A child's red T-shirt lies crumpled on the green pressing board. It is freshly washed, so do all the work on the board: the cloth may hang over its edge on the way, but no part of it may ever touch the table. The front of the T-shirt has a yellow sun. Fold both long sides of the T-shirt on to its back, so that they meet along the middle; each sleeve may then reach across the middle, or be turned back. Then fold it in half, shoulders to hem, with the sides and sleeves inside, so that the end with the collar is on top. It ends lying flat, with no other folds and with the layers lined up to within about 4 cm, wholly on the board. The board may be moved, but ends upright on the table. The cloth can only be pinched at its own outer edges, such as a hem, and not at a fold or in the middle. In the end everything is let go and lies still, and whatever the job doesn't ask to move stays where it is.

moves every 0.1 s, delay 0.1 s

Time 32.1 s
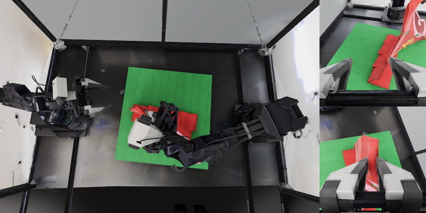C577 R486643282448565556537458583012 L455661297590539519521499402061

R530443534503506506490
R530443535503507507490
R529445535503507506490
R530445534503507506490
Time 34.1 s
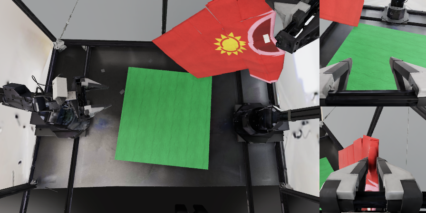C577 R555579331439534572562465570012 L455661297590539519521499402061

R499511518500499495490
R494511517499499496490
R486512512499499495490
R483512511499499495490
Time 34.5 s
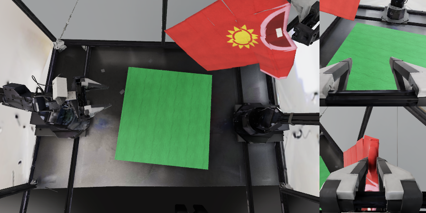C577 R562578335440534572563464569012 L455661297590539519521499402061

R480513509499499495490
R480512509499499495490
R481511510499500496490
R480511510499500496490
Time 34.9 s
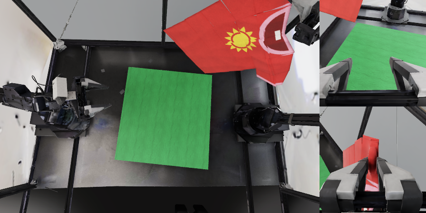C577 R562579335439534572562464570012 L455661297590539519521499402061

R484509508499500496490
R490506505
R497502502
hold
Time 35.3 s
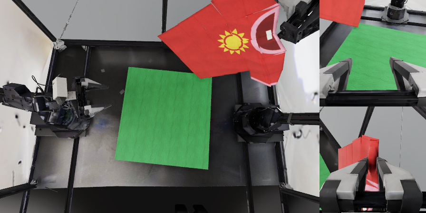C577 R557582337441537571560462570012 L455661297590539519521499402061

hold
hold
hold
hold
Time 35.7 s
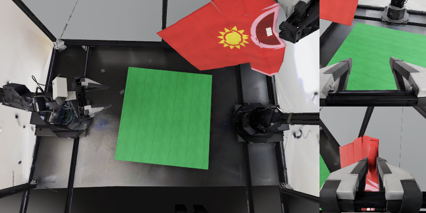C577 R557582338441537571561462570012 L455661297590539519521499402061

hold
hold
hold
hold
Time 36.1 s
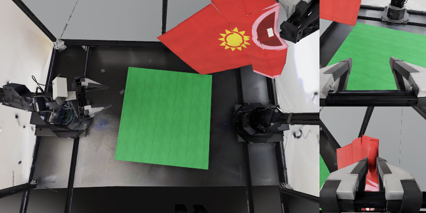C577 R557582337441537571561462570012 L455661297590539519521499402061

hold
hold
hold
hold
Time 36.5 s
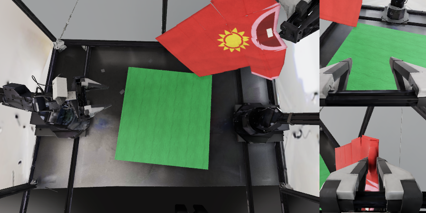C577 R557582337441537571561463570012 L455661297590539519521499402061

hold
hold
hold
hold
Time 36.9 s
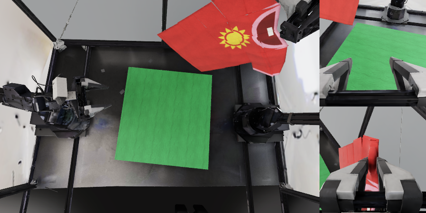C577 R557582337441537571561463570012 L455661297590539519521499402061

hold
hold
hold
hold
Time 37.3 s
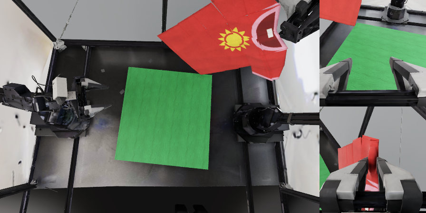C577 R557582337441537571561462570012 L455661297590539519521499402061

hold
hold
hold
hold
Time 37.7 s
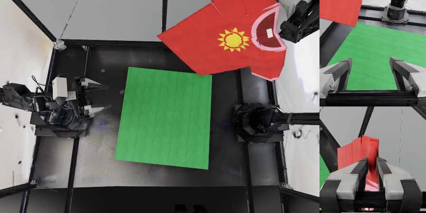C577 R557582337441537571561462570012 L455661297590539519521499402061

hold
hold
hold
hold
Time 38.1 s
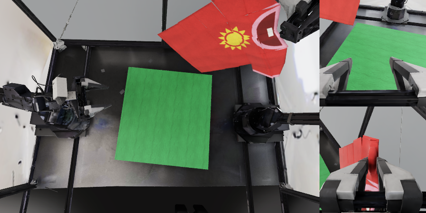C577 R557582337441537571561462570012 L455661297590539519521499402061

hold
hold
hold
hold
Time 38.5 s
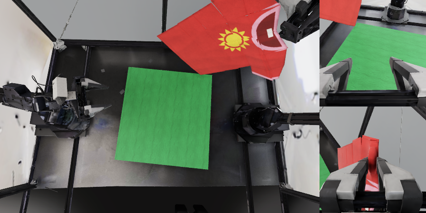C577 R557582337441537571561462570012 L455661297590539519521499402061

hold
hold
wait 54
R498503499
R497506498
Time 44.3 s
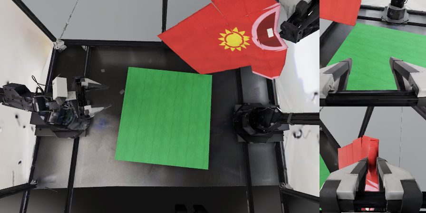C577 R557582338441537572561462570012 L455661297590539519521499402061

R492511493
R488515488
R483515482
R481514479
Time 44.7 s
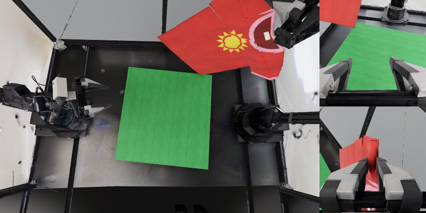C577 R555585335441537572561463570012 L455661297590539519521499402061

R479514475
R480514474
R477516473501500498490
R474519472501500497490
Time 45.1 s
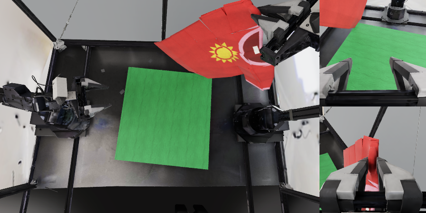C577 R547589325440537571561463571012 L455661297590539519521499402061

R472523470502499496490
R471524469502499495490
R469529468502499495490
R469533468502500495490
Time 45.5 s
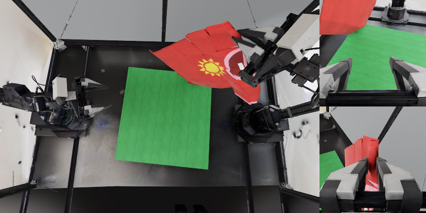C577 R538596316440538570558461571012 L455661297590539519521499402061

R468539467503499494490
R466544465503498494490
R466547465503498493490
R466547465504498494490
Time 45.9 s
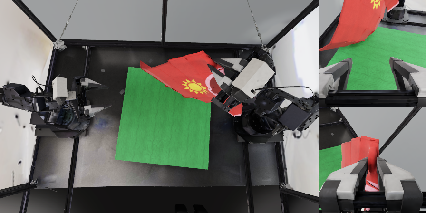C577 R526610305441541570554456572012 L455661297590539519521499402061

R466547465504498493490
R466547465504498493490
R466546465504498494490
R466546465504498494490
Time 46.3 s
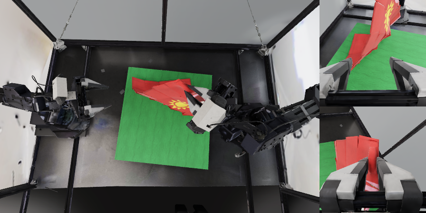C577 R513627293443544569548449572012 L455661297590539519521499402061

R466545465504498494490
R467545465503498494490
R467542465503498495490
R467539464502498496490
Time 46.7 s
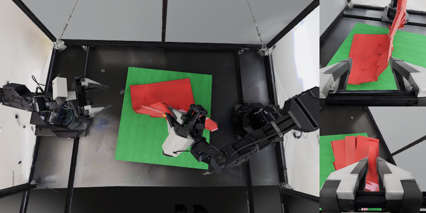C577 R500646281445547570540442571012 L455661297590539519521499402061

R467538465502498496490
R468538464502497496490
R469538465502498496490
R469539465502498496490
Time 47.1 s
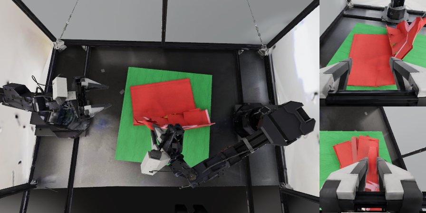C577 R487664269447549569532436570012 L455661297590539519521499402061

R470541466501498496490
R471541467502498496490
R472539469502498497490
R472539469501498497490
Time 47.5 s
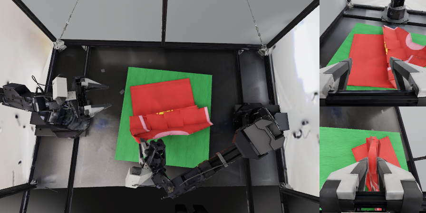C577 R475683258449551569524432569012 L455661297590539519521499402061

R474540469501498497490
R476540471501499498490
R481541475501499499490
R484541478
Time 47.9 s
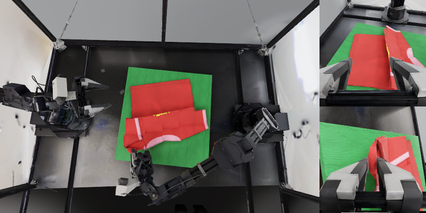C577 R464706248452553570517428567012 L455661297590539519521499402061

R489526484500499501490
R493514488
R497496491499500503490
R499492493498501503490
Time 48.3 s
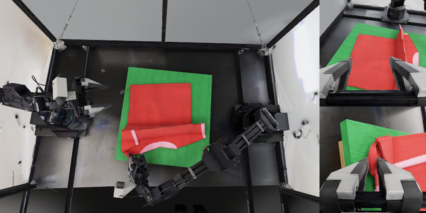C577 R461716245451552570515426566012 L455661297590539519521499402061

R502491494497501502490
R502492494
R503493495
R503492494
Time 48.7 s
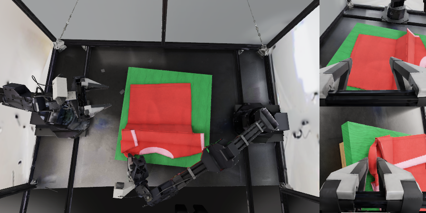C577 R460716245451552570516426566012 L455661297590539519521499402061

R503492496
R501492497
R500493499
R500493499
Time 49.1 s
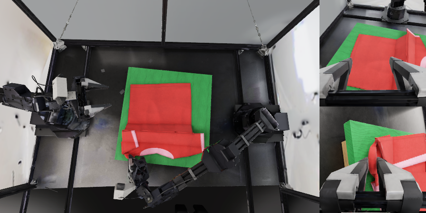C577 R461716244451553569516428567012 L455661297590539519521499402061

R499494500
R500495500
R499495500
R499496501
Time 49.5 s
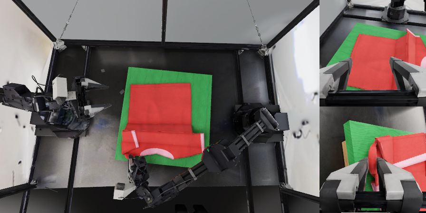C577 R461715243451554569517428568012 L455661297590539519521499402061

R499496501
R499497501
R499498501
R499497501
R500497501
R500497500
R499498502
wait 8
L505504502501500503500
L510507504503500506500
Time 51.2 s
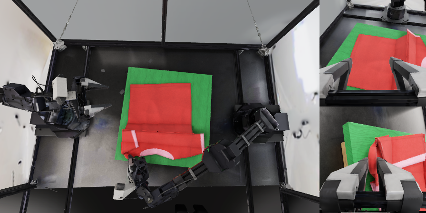C577 R461715243451553569517428568012 L455662297590540518520499402061

L522515510506499513494
L531520514508499519494
L538527521507500522492
L540532525505501523495
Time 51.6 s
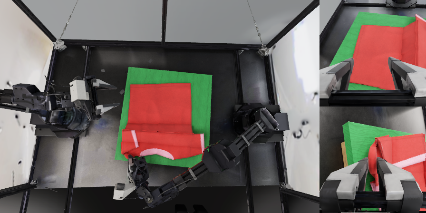C577 R461715243451553569517428568012 L463669300581554522518512402055

L540536532502500521492
L540539534501501520494
L537543539499501518492
L534546543497502517495
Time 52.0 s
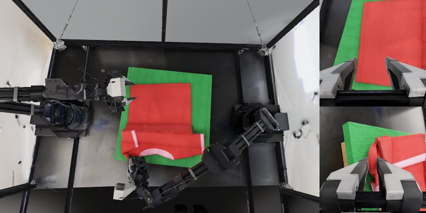C577 R461715243451553569517428568012 L476685310563574524510523403045

L528547546495501514493
L524546547495500511495
L518533537495499506500
L513522528496500503500
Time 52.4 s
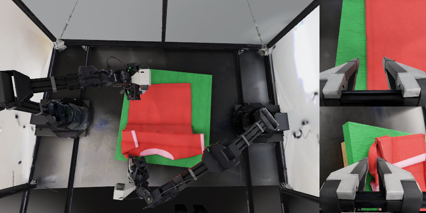C577 R461715243451553569517428568012 L485705325546587519502520402038

L508506515
L505496507
L503490503500499497500
L503489503501499497500
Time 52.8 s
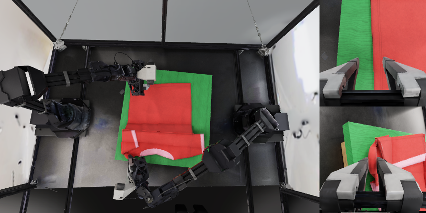C577 R461715243451553569517428568012 L487711329543589516501517402038

L502490502501499497500
L502491502
L501492502
L500494502
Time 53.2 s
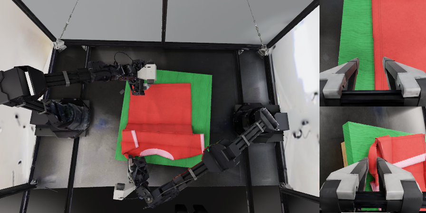C577 R461714243451553569517428568012 L488710329544588517501518402038

L500496502
hold
hold
hold
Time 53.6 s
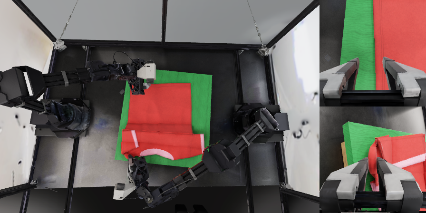C577 R461714243451553569517428568012 L488708330545588517502518402038

hold
L503507499
L506513499
L508525498500499501500
L508536496
L505538493
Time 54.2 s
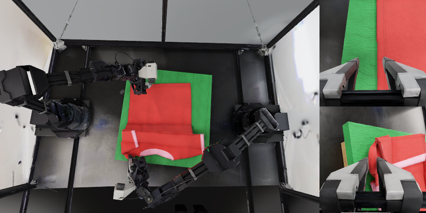C577 R461714243451553569517428568012 L490711331546587519505519402038

L501536493499501503500
L498528492499501503500
L497523493
L496518492499502503500
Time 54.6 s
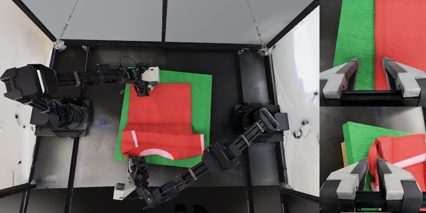C577 R461714243451553569517428568012 L492719331546587519506519402038

L496514493499502503500
L496513493499502503500
L496512493499502503500
L495514493499502503500
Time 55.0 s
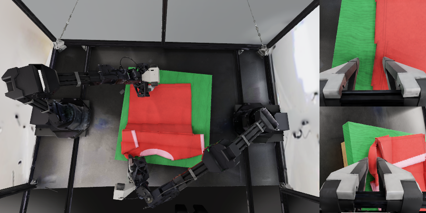C577 R461714243451553569517428568012 L493720331547586519506519402038

L495513493499502503500
L494512493499501504500
L495511493499501504500
L495511494499501503500
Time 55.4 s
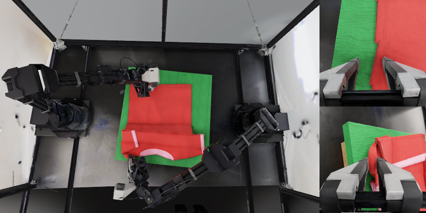C577 R461715243451553569517428568012 L493720331548586520506519402037

L495511494498501503500
L495511495499501504500
L495511494499501504500
L495510495499501503500
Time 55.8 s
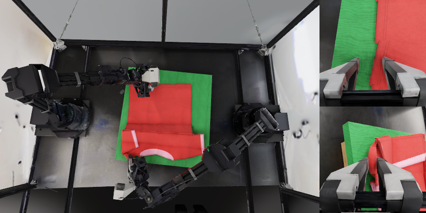C577 R461715243451553569517428568012 L493720331548586520506519402037

L495510494499502503500
L495511494499501503500
L495511494498501504500
L495511494498501504500
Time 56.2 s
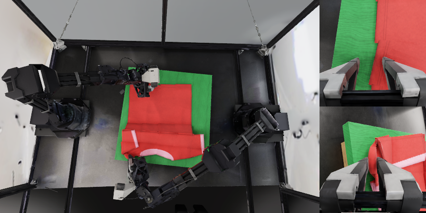C577 R461715243451553569517428568012 L493720331548585520506520402037

L495511495498501504500
L494512494499502504500
L495510494499501503500
L495510494499501503500
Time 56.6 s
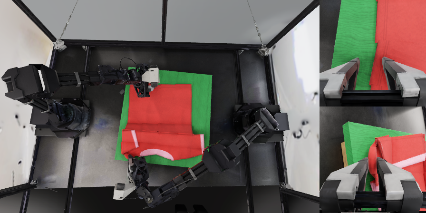C577 R461714243451553569517428568012 L493720331548586520506519402037

L495511495499501504500
L495505494499501504500
L495499494499501504500
L496501495499501503463
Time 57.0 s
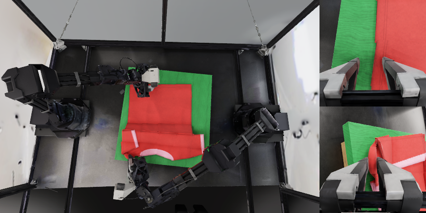C577 R461714243451553569517428568012 L492720331547586520505519402037

L497502495499501502463
L498501498499501501477
L499500499499500501489
L498500500500500500489
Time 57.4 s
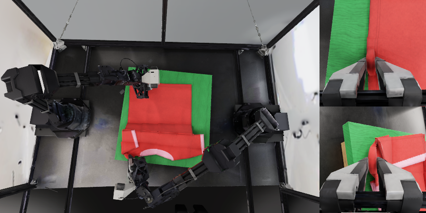C577 R461714243451553569517428568012 L492720329545587518504518402012

L500500501500500500489
hold
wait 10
L501498504
L502496508
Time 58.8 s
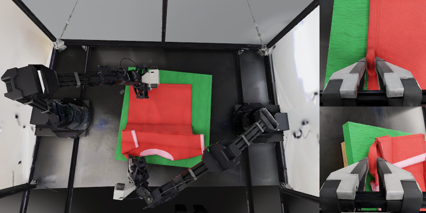C577 R461714243451553569517428568012 L491720329545588518503518402012

L507494517500501499490
L512494525500502499490
L515495530500502499490
L516495532500502498490
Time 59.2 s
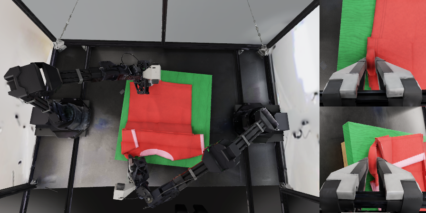C577 R461714243451553569517428568012 L493720335544588517500519402012

L513497525
L511497517
L509496509
L507496502
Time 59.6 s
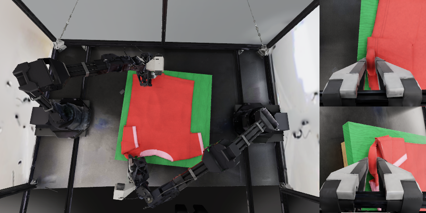C577 R461714243451553569517428568012 L496720343545588516499518402012

L505495500
L504496501
L504496500
L504495501
L503497500
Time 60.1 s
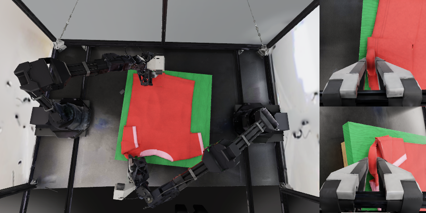C577 R461714243451553569517428568012 L497720344545588516499518402012

L503497500
L502498500
L502498499
hold
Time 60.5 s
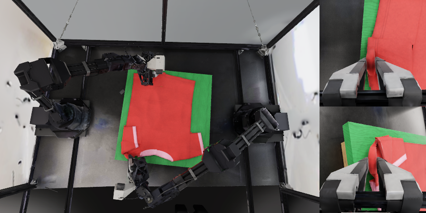C577 R461714243451553569517428568012 L497719344545588516499518402012

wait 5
R500499500500500500522 L500500500500501500525
R500499500501500500522 L500500500500500500525
R500500500500500500517 L500500500500500500519
hold
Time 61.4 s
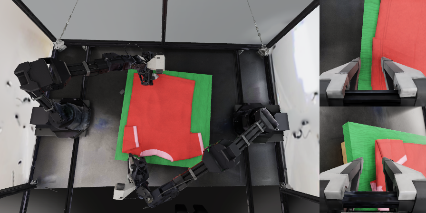C577 R461714243451553569517428568031 L497719344546588516499518402034

hold
hold
hold
R511485488 L500478500
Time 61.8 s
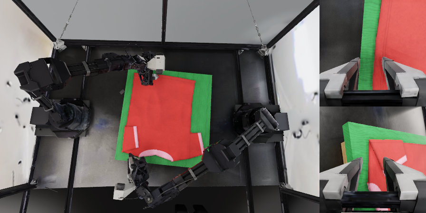C577 R461714243451553569517428568032 L497719344546588516499518402035

R522472475 L499455500
R522467482500498496500 L502460489501505501500
R517472493501495491500 L502478480502509503500
R518467521501493481500 L504495456504518506500
